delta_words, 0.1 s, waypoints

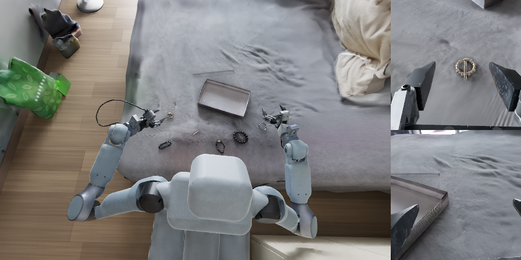R 439 995 517, -17 29 94, 98 -2 19, 101. L -190 1052 489, 57 56 61, 65 14 -74, 61. Camera 1149, 1 94 35, 100 -1 0

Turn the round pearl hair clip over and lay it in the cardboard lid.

L right 11 down 6 away 6 tipnear 4 ccw 1 tipleft 3 close 1
